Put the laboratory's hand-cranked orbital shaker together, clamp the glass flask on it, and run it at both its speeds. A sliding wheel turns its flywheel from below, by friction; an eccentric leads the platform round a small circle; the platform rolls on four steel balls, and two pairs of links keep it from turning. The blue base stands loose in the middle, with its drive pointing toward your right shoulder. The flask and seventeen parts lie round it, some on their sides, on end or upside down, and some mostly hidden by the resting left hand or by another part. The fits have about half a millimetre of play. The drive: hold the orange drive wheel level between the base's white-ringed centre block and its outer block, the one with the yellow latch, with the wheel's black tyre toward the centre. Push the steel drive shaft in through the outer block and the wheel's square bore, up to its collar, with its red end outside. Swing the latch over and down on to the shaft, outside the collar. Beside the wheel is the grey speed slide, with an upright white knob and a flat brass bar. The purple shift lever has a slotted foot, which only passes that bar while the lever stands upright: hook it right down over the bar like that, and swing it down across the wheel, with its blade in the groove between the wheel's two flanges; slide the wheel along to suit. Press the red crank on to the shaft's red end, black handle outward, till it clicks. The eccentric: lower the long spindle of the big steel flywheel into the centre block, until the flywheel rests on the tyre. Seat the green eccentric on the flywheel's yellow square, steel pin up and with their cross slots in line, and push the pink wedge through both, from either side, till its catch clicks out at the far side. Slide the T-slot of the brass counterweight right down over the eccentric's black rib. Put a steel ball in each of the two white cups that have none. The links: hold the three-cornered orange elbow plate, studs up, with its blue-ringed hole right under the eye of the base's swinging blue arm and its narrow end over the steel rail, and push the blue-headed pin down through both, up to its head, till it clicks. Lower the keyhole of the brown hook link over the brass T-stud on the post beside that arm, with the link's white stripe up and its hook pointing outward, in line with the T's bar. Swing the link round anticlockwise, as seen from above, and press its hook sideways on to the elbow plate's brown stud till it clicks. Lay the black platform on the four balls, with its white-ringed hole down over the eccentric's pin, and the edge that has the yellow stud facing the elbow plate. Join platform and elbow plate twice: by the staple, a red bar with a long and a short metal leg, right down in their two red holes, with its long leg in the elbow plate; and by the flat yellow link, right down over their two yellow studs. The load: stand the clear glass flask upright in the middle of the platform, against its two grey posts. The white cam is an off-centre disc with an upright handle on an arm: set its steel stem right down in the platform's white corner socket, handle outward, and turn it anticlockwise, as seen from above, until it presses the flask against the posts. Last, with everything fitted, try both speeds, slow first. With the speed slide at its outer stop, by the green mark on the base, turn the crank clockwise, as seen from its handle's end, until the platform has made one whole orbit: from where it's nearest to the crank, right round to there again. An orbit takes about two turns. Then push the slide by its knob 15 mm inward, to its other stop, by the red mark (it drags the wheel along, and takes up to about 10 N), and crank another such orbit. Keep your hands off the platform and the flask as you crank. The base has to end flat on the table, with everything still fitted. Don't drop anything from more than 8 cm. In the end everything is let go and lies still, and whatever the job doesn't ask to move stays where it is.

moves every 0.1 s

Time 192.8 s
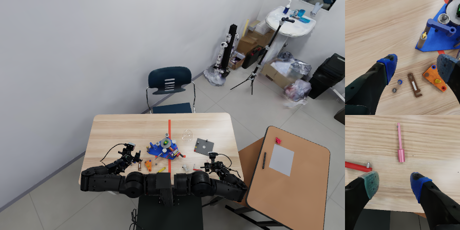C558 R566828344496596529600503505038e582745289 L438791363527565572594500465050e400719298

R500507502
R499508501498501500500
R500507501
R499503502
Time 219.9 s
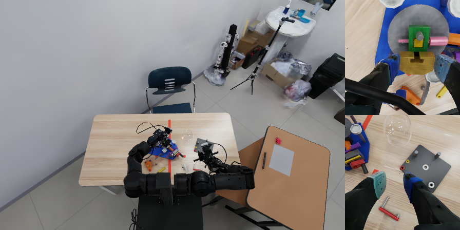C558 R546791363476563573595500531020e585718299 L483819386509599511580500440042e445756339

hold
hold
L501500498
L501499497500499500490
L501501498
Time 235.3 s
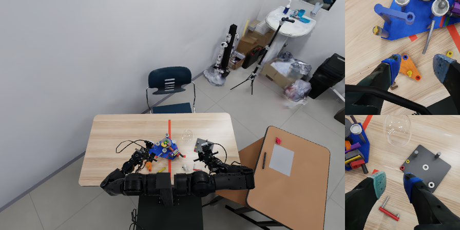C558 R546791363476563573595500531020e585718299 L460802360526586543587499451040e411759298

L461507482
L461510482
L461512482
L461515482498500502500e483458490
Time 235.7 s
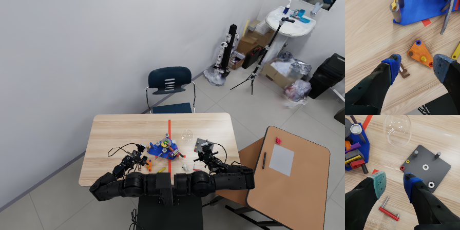C558 R546791363476563573595500531020e585718299 L448804356527585545587499450040e404746291

L461518482498500502500e486458496
L461519482497501503500
L462519484497501503500
L464521485498500502500
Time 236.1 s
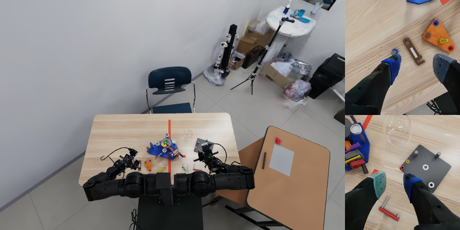C558 R546791363476563573595500531020e585718299 L434810351526586544586500449040e400735290

L465521486
L467524487
L470525490
L475524492
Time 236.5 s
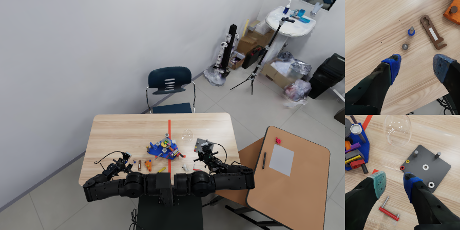C558 R546791363476563573595500531020e585718299 L422819347525587543586500449040e400735289

L484516495
L492514502
L497515504
L499514505
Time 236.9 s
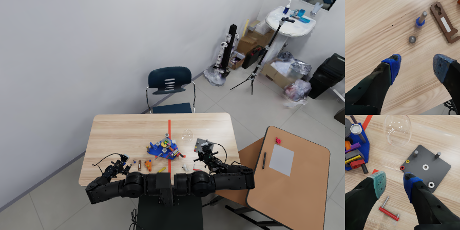C558 R546791363476563573595500531020e585718299 L418825346525587543586500449040e402741287

L499511505
L499509505
L499508504
L500507503
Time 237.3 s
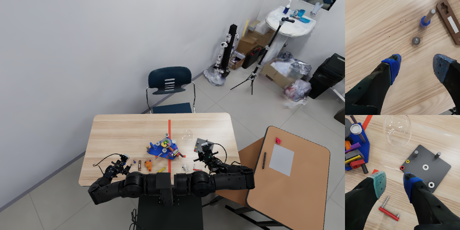C558 R546791363476563573595500531020e585718299 L417828348525586544587500450040e404746287

L500507503500501500500
L500507503
L500505504
L501502503
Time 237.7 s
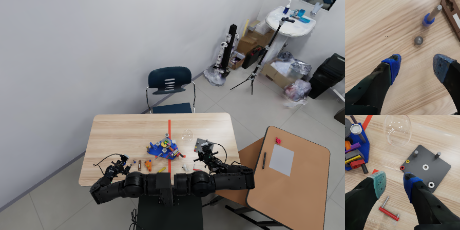C558 R546791363476563573595500531020e585718299 L417831348525587543586500449040e405748288

hold
hold
hold
hold
L504507502500500500488
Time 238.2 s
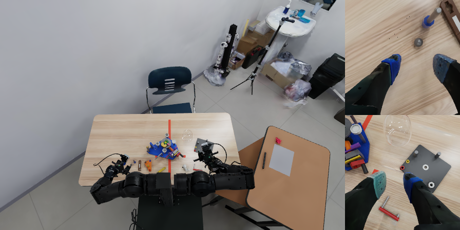C558 R546791363476563573595500531020e585718299 L417831349525587543586501449038e405749288

L506513503500500500488
L508514504500500499493
L507510504
L505507506
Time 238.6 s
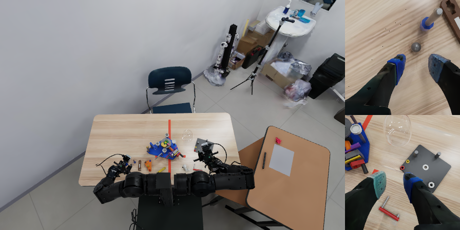C558 R546791363476563573595500531020e585718299 L419836349525587543586500449029e407754289

L504507505
L503506505
L503506505
L502505504
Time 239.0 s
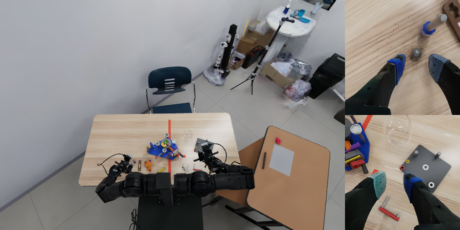C558 R546791363476563573595500531020e585718299 L420838351525587543586500449029e409756290

L502504504
L502504503
L502502502500500500470
L501501501500500500470
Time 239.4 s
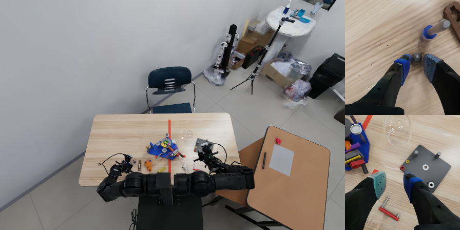C558 R546791363476563573595500531020e585718299 L421839352526586543586500449015e410758291

L500500500500500500483
L500500500500500500487
L500500500500500500487
L499500500500499500487
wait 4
L497487495
L494473491499500501490
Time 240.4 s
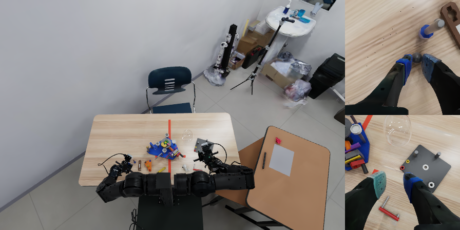C558 R546791363476563573595500531020e585718299 L421837351526587543586499449013e408755290

L496458489499503501490
L500450490499506502490
L518453499499508501490
L532459508499508501490
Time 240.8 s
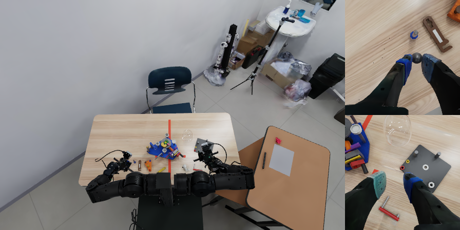C558 R546791363476563573595500531020e585718299 L425819350528587540583499444013e402741289

L539470513501506500490
L536478516502504500490
L533481519502503499490
L523486514502502498490
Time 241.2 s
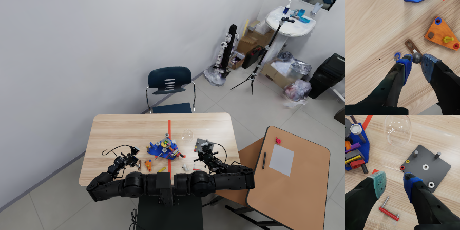C558 R546791363476563573595500531020e585718299 L437811355529587539580500440013e403744290

L524488515502502499490
L528491515
L539487521502503498490
L526489517503502497490
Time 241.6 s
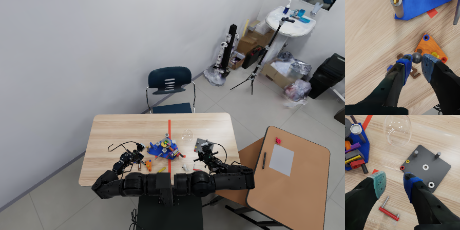C558 R546791363476563573595500531020e585718299 L447809359530588537579499438013e406752294

L526490518503502498490
L528493517
L538491521502503498490
L526491516503502498490
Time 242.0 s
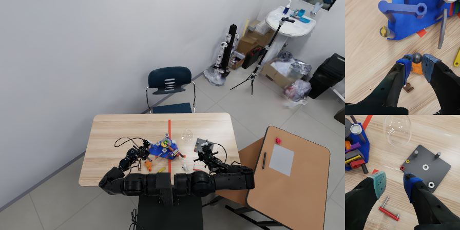C558 R546791363476563573595500531020e585718299 L458807365532587537577499436013e411759301

L525493517502501498490
L528496517501501500490
L538495521501503498490
L526495515502502498490
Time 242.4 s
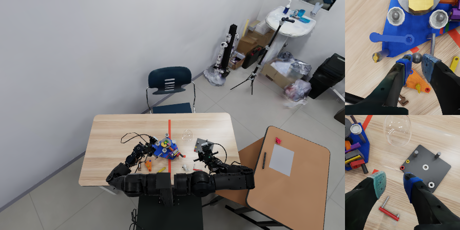C558 R546791363476563573595500531020e585718299 L468806370533587536576499435013e418765308

L524496516
L527499518501501500490
L537498520500503499490
L525496515
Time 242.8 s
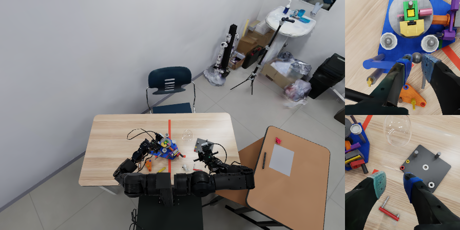C558 R546791363476563573595500531020e585718299 L477806376534587536574499433013e426768316

L524498515
L527502518501501500490
L536503520501503499490
L525499514501503499490
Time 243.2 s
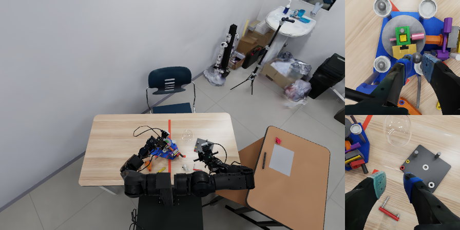C558 R546791363476563573595500531020e585718299 L486808382534587535574499432013e434769322

L524500514
L523504516
L527504516501502499490
L524502514501503499490
